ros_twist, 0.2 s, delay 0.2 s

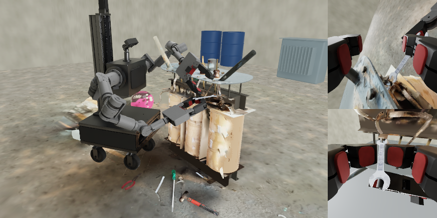R 660 -173 696, 66 67 34, -71 70 -1, 2. L 658 -194 801, 66 -65 -37, -53 -6 -85, 106. Camera 945 -1737 1199, -32 88 -34, 94 34 0

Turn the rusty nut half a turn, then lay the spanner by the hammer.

right_twist: {linear: {x: 0.023, y: -0.019, z: 0.001}, angular: {x: 0.02, y: 0.03, z: 0.20}}
right_gripper: {position: 0.000}
left_twist: {linear: {x: 0.025, y: -0.014, z: 0.005}, angular: {x: -0.08, y: 0.01, z: 0.03}}
left_gripper: {position: 0.106}
